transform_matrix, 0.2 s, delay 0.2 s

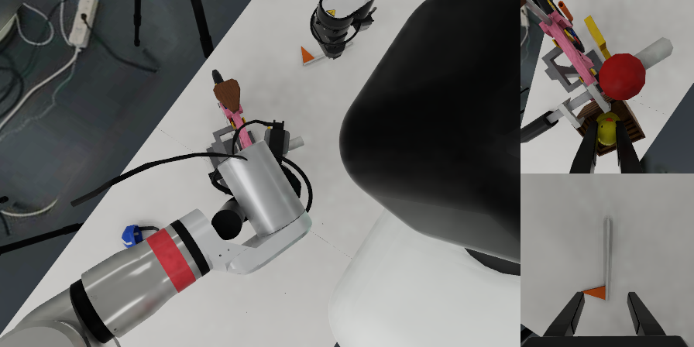R 321 -408 66, 0 0 -100, -87 49 0, 57. L 226 34 289, 15 -28 -95, -89 -46 0, 22. Camera 187 109 928, 9 -13 -99, -82 -57 0
right matrix: -0.488 -0.873 0.003 0.321 -0.873 0.488 0.002 -0.408 -0.003 -0.001 -1.000 0.066; gripper: 0.057
left matrix: 0.437 -0.887 0.148 0.226 -0.840 -0.461 -0.285 0.034 0.321 0.000 -0.947 0.289; gripper: 0.022

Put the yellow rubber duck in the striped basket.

right matrix: -0.487 -0.873 0.003 0.321 -0.873 0.487 0.002 -0.407 -0.004 -0.002 -1.000 0.066
left matrix: 0.447 -0.883 0.144 0.225 -0.838 -0.470 -0.278 0.035 0.313 0.004 -0.950 0.273; gripper: 0.000
